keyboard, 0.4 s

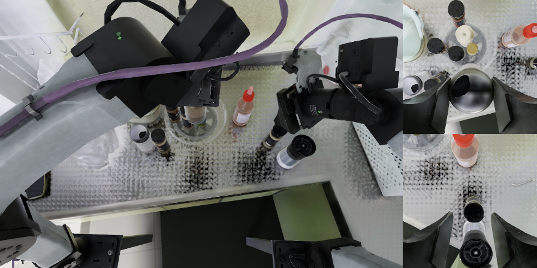R 211 439 259, -38 75 54, 81 -1 58, 52. L -15 360 268, 9 71 70, 99 -2 -11, 54. Camera 618, 0 91 42, 100 0 0

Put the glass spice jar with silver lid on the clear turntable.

R> d4 f14 L> d3 f14 w1 x15
